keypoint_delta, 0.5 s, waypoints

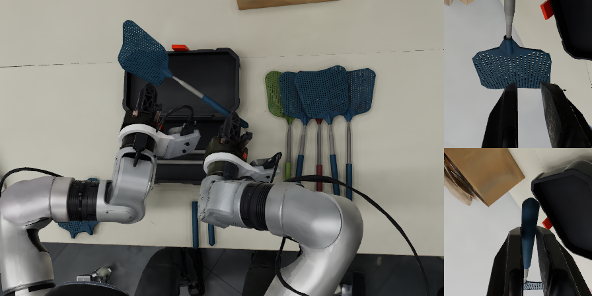R -108 707 217, 6 44 89, -55 76 -34, 12. L -241 654 255, -5 44 90, -47 78 -41, 19. Camera 864, -17 96 23, 98 17 0

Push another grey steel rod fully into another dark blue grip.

R550485468528569450528539464 L463500511534587402518599439
